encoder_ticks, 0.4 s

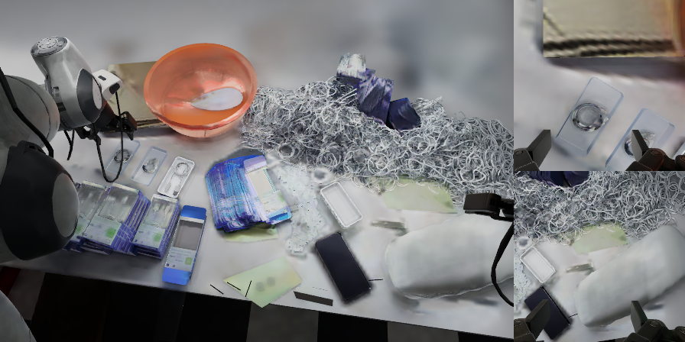R joints 15 -47 -20 -154 -21 126 18, 399 -361 345, 33 -6 -94, -17 -99 0, 88. L joints 4 31 14 -106 -11 136 6, 621 496 86, 2 0 -100, 30 -95 1, 88. Camera 152 30 898, 46 6 -89, 12 -99 0
2216,1510,1818,294,1804,3486,2257,88,2093,2400,2206,842,1926,3598,2119,88

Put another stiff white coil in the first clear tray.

2216,1510,1818,294,1804,3486,2257,87,2084,2243,2186,719,2004,3559,2278,88
